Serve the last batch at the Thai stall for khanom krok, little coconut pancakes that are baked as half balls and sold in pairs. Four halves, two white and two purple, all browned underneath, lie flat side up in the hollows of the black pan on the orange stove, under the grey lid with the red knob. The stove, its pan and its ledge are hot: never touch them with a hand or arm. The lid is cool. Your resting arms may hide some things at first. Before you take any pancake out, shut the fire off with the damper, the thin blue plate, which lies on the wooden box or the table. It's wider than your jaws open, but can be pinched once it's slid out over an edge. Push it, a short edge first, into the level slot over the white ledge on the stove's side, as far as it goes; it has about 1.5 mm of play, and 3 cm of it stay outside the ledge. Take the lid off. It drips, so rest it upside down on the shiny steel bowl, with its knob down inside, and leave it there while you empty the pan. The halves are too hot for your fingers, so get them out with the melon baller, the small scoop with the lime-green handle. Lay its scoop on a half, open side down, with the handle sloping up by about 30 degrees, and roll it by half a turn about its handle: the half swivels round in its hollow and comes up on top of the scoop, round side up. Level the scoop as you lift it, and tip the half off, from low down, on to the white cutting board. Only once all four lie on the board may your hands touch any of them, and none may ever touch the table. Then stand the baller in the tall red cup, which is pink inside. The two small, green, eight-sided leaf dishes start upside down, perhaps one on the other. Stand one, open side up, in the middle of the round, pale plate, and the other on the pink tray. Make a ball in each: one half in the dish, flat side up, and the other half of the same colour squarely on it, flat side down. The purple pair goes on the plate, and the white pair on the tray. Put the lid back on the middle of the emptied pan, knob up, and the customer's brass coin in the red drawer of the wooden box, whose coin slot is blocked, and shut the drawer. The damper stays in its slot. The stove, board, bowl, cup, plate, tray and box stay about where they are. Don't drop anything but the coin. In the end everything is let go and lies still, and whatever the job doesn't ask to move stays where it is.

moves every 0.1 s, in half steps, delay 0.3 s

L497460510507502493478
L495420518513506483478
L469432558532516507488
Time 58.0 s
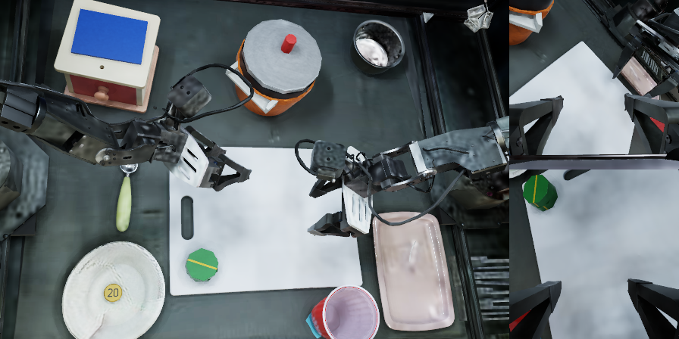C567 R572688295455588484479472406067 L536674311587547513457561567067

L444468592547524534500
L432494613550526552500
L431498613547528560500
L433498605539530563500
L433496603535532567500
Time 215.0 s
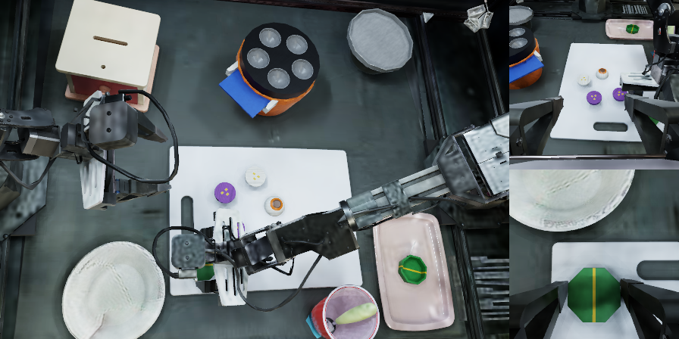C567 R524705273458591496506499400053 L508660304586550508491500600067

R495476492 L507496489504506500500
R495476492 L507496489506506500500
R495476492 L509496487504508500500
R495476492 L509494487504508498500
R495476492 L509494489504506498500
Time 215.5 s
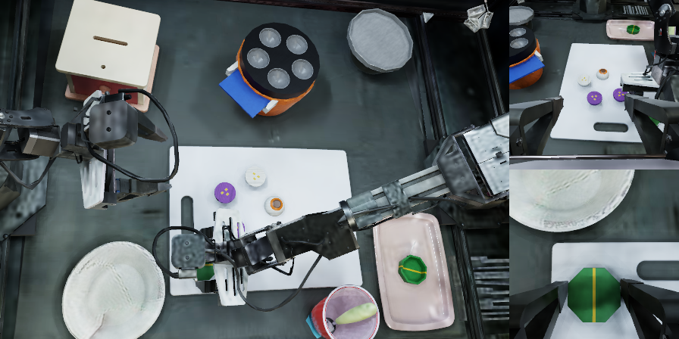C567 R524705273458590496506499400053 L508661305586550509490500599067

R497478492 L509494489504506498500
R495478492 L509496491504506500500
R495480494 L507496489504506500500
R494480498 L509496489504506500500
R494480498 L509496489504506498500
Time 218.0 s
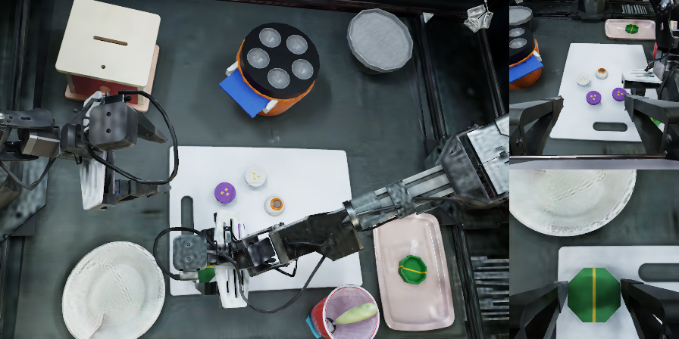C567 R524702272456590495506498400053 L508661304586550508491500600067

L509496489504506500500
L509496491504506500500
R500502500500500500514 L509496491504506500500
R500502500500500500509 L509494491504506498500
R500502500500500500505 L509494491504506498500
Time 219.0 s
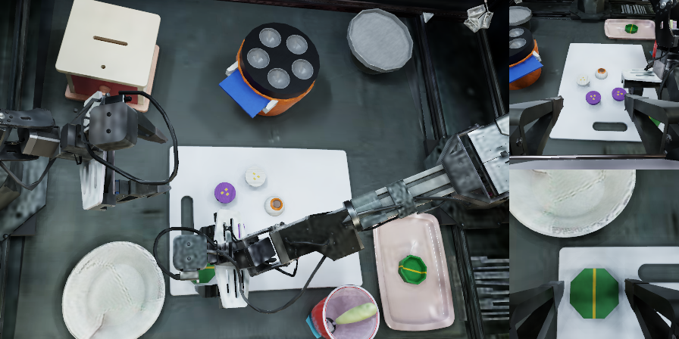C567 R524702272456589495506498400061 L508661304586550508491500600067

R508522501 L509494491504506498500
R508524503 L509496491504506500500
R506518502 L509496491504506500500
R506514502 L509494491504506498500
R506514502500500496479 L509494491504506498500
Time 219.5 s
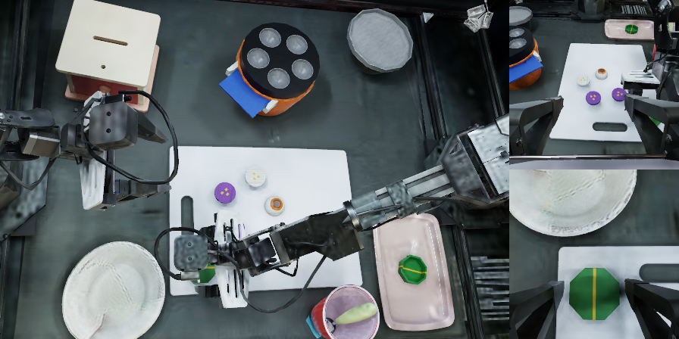C567 R524704272455589495506497400061 L508661304586550508491500600067

R506512502500500496479 L509494491506506499500
R506512502502500496488 L509496491504506500500
R506512504502500496489 L507496491504506500500
R504512502500500498489 L509496491504506500500
R504512502500500498489 L509494491504506498500
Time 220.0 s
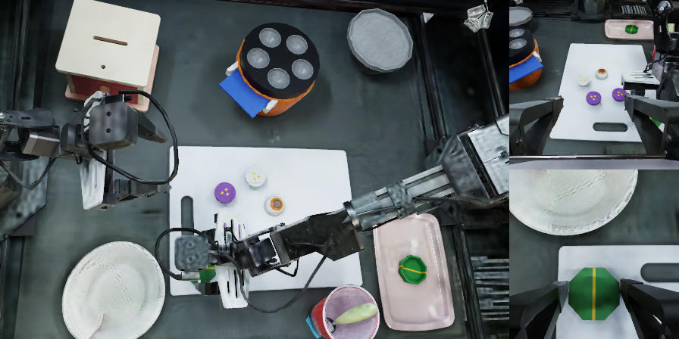C567 R524704272455589495506497400052 L508661304586550508491500600067

R506514502 L509494491504506498500
R506514504 L509494491504506498500
R506514504 L509496491504506498500
R506514504 L509496491504506498500
R506514504 L507496491504504500500
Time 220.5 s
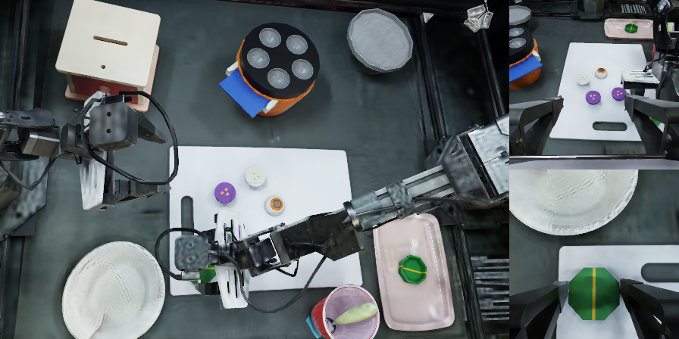C567 R524704272455589494506497400052 L508661304586550508491500600067

R506512504 L507498491504504500500
R506512504 L507496491504506500500
R506512504 L509496489506508500500
R506512504 L509496489504506498500
R506512504 L509494489504506498500
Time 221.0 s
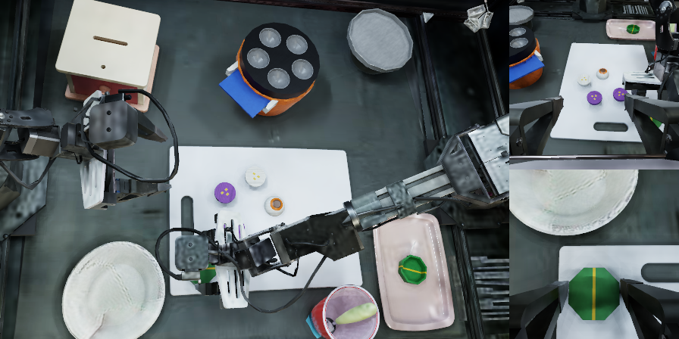C567 R524704272454589494506497400052 L508661304586550508490500600067

R504512504 L509496489504506500500
R506512504 L507496489506508500500
R506512504 L509496489506508500500
R504510504 L509494489504506498500
R504512504 L509494489504506498500
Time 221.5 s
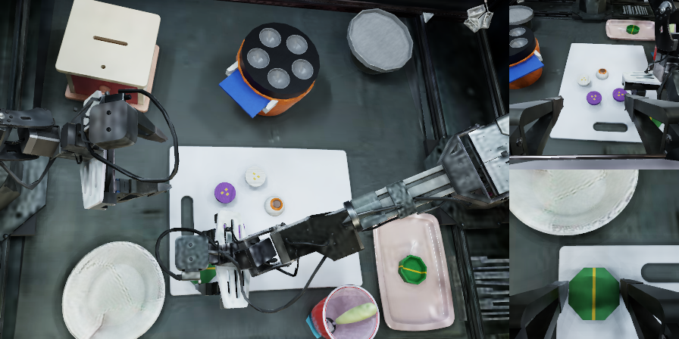C567 R524704272454589494506497400052 L508661304586550508490500600067

R504512504 L509494489504506498500
R504512504 L507496489504506500500
R504512504 L507496487504506500500
R504512504 L507496487504508500500
R504512504 L509496487504508498500
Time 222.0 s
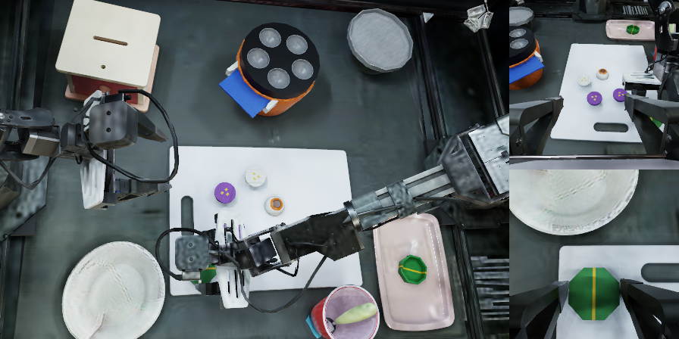C567 R524704272454589494506497400052 L508660305586550509490500600067

R504512504 L509494489504506498500
R504512504 L509496489504506500500
R504512504 L507496491504506500500
R504512504 L509496489504506500500
R504510502 L509494489506506499500
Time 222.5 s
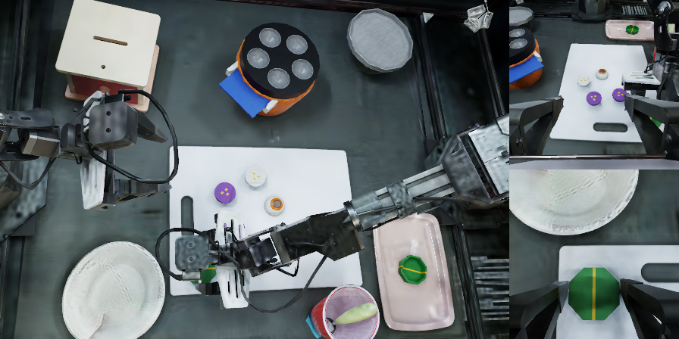C567 R524704272454589494506497400052 L508660304586550508490500600067

R504510502 L509494489506506499500
R504510502 L509496489504508500500
R502510502 L509498489504508500500
R502510502 L509496489504506500500
R504510502 L509496489504506498500
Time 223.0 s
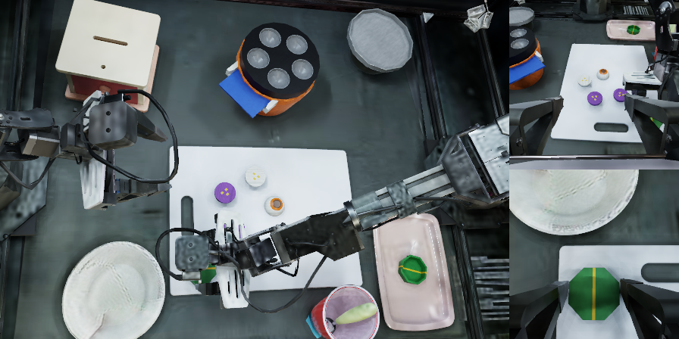C567 R524704272454589494506497400052 L508661304586550508491500600067

R504510502 L509494489504506498500
R502510502 L509496489504506500500
R502510502 L507496489504506500500
R504510502 L507496489504506500500
R504510502 L509496489504508500500
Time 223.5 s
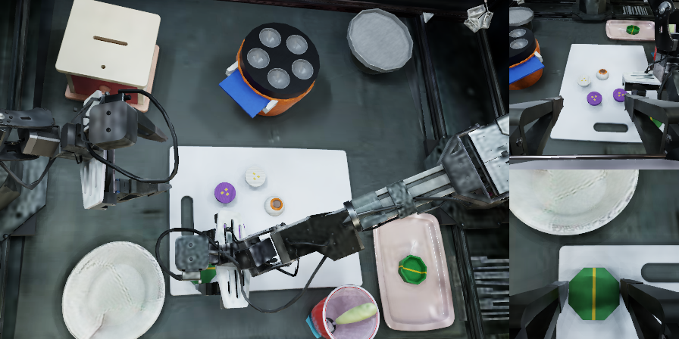C567 R524704272454589494506497400052 L508660304587549509490500600067

R502510502 L509496487504508498500
R502510502 L509494489504506498500
R504510502 L509496489506506499500
R504510502 L507496491506506500500
R502510502 L507498489504508500500
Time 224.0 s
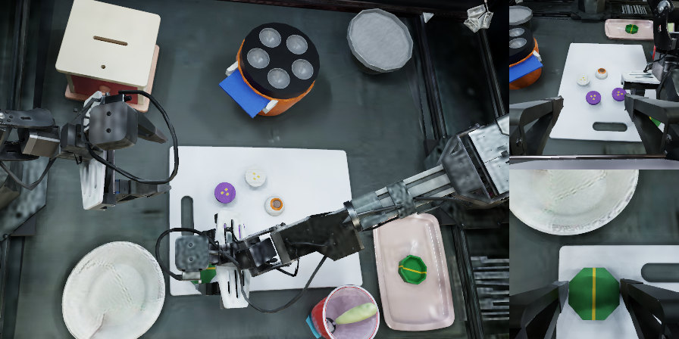C567 R524704272454589494506497400052 L508660304587549508490500600067

R502510502 L507498487504508500500
R504510502 L509496489504506500500
R504510502 L509496491504506500500
R502510502 L509496491504506500500
R502510502 L509494491504506498500
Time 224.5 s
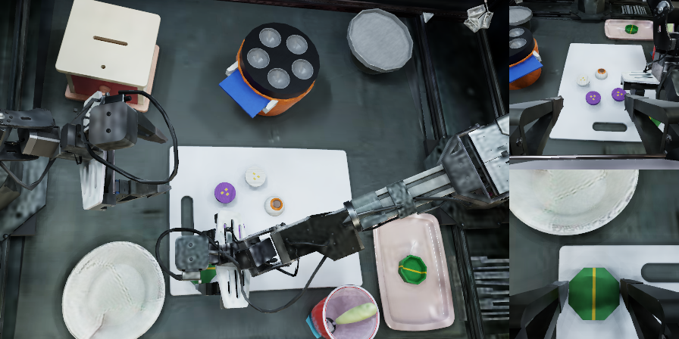C567 R524704272454589494506497400052 L508661304586550508491500600067

R504510502 L509494491506506499500
R504510502 L509494491506506499500
R502510502 L509496489504506500500
R502510502 L507496489504506500500
R504510502 L509496489504506500500
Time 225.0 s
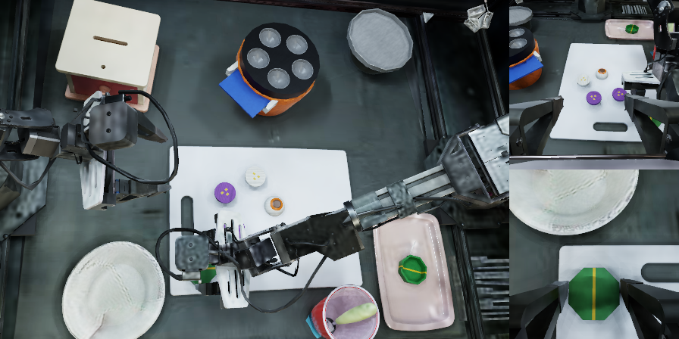C567 R524704272454589494506497400052 L508660304587549508491500600067

R504510502 L509496489504506498500
R502510502 L509494489504506498500
R502510502 L509496487504508500500
R504510502 L507498487504508500500
R504510502 L509496487504506500500
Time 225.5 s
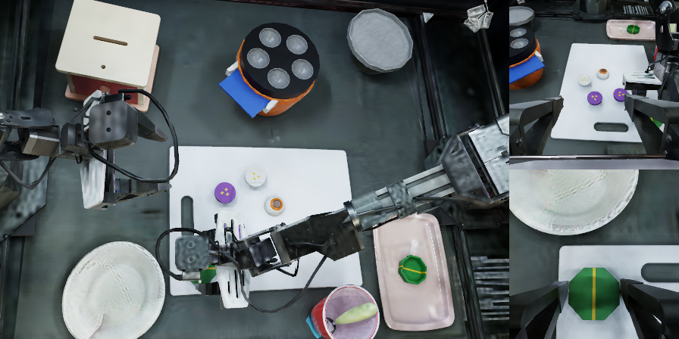C567 R524704272454589494506497400052 L508660305587549509490500599067

R502510502 L509496489504506500500
R502510502 L509496489504506500500
R504510502 L509496489504506498500
R504510502 L509494489504508498500
R502510502 L509496487506508500500
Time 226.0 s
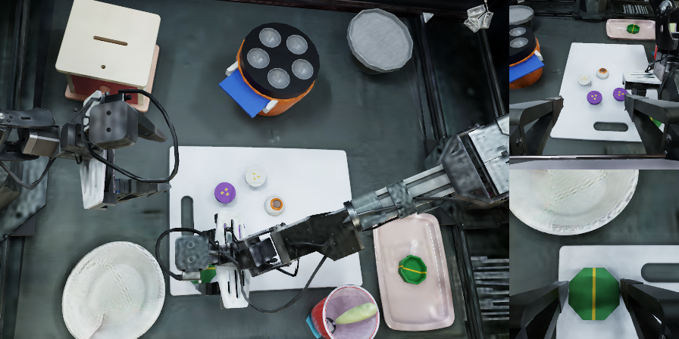C567 R524704272454589494506497400052 L508661304586550509490500599067

R502510502 L507498489504506500500
R504510502 L509496489504506500500
R504510502 L509496489504506500500
R502510502 L509496489504506498500
R504478504498504496490 L509494489504506498500
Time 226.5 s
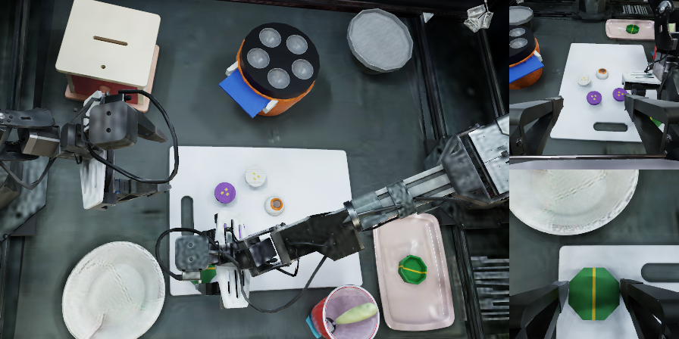C567 R524704272454589494506497400052 L508661304586550508490500600067

R503448510497508494490 L507496489506508500500
R492444497473524510490 L507498487506508500500
R475442488447538532490 L507496489504506500500
R471438490434548545490 L509496489504506500500
R474436498430550544490 L509496487504508500500
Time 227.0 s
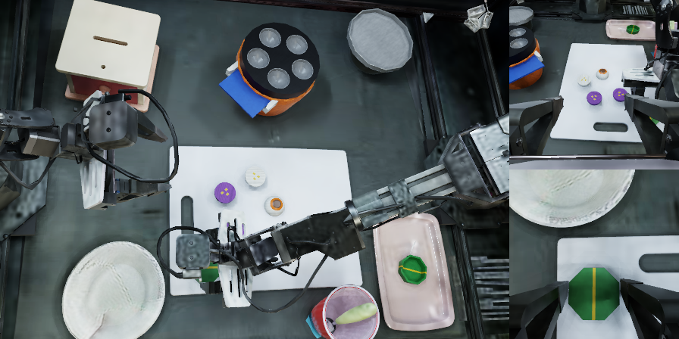C567 R526702272458590493501493400052 L508660304586550509490500600067

R483430513430550542490 L509494487504506498500
R488426525430550542490 L509494487504506498500
R500416544432552545490 L509496489504508500500
R507412557432550545490 L507496489504508500500
R522404574434548547490 L527502484508492503500
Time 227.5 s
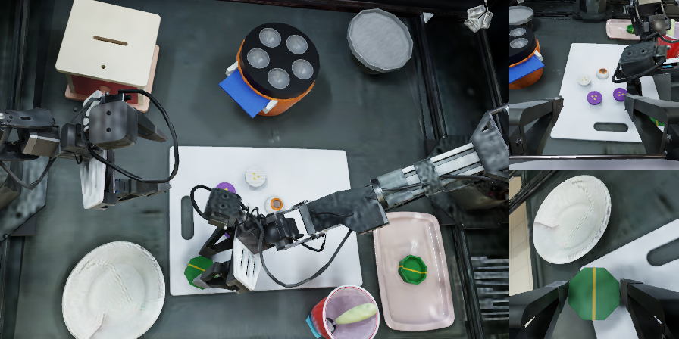C567 R524694272428565475474442423052 L508660304587549509490500599067

R533404585436548549490 L546508478514478503500
R546404596440546549490 L559508467523476494500
R558408601444542548490 L563502465528476480500
R555422587459532541490 L565500469531478468500
R548438570469524534490 L565498467533480461500
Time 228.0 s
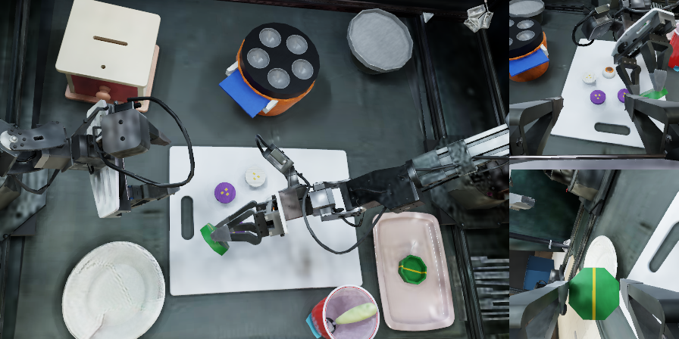C567 R530677287405526484478406475052 L512663303583551522476498597067

R538456549480518524490 L567498465528490448500
R529466537486512519490 L565498463523500438500
R516478523493506511490 L568498476518508449500
R505488510498504506490 L571500488515512463500
R500492506 L564500501510508481500
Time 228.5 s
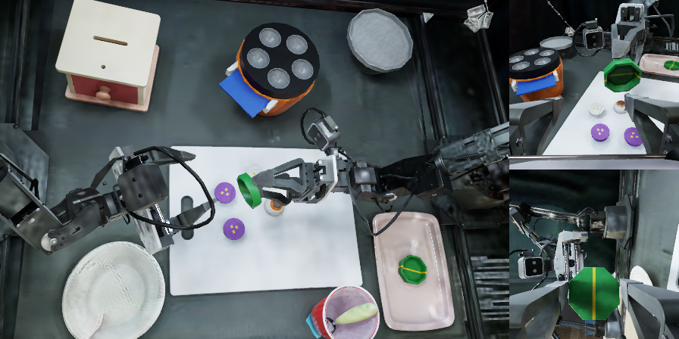C567 R540666301400502498498400501052 L525665300588516545455496589067

R500492502 L554496504507506493500
R498492500 L533496495504506498500
R498494500 L517498491
R498494500 L509500487
R498494498 L507500487
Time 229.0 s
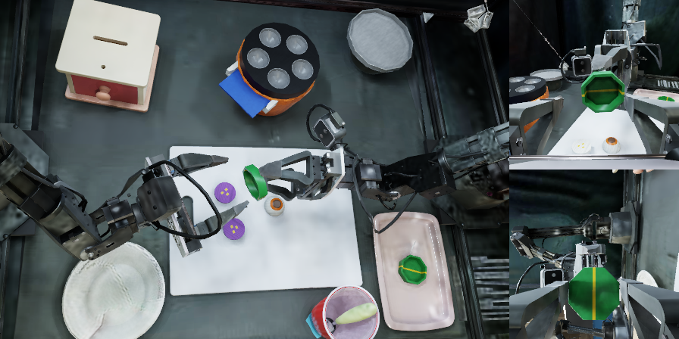C567 R541665303400501500499400503052 L536665302591500542458498591067

R498494498 L507500487
R498494498 L507500487
R498494498 L507498487
R498494498 L505500490
R498494498 L502500494
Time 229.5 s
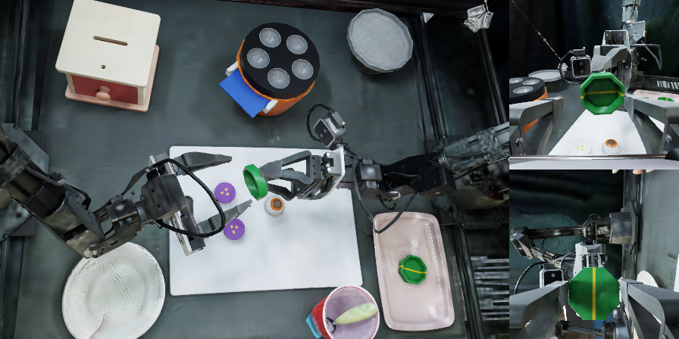C567 R541665303400501500499400503052 L536665301591499541459499591067

R498496498 L502500494
L503500492
L502500494
L500500496
L500498496
hold
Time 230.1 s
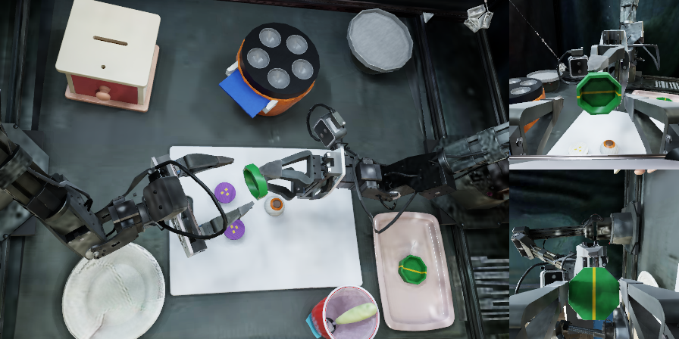C567 R541664303400500500500400503052 L537665301591499541459498591067

hold
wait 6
L514504503500492498500
L526508506498484498500
L529506512498488498500
L527502516500494500500
